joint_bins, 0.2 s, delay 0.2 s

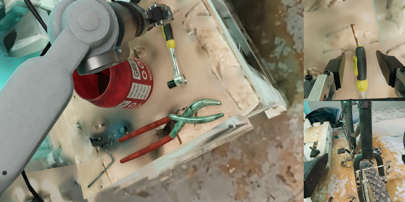R joints -100 62 72 132 41 -32 -25, 423 -333 230, 92 26 -28, 26 -97 -3, 100. L joints 149 52 -93 -65 -150 34 -44, 663 319 33, 26 7 -96, 27 -96 0, 44. Camera 457 -8 689, 5 47 -88, 1 -88 -47

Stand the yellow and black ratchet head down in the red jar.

128 128 128 128 128 128 128 255 130 129 128 130 129 127 130 110
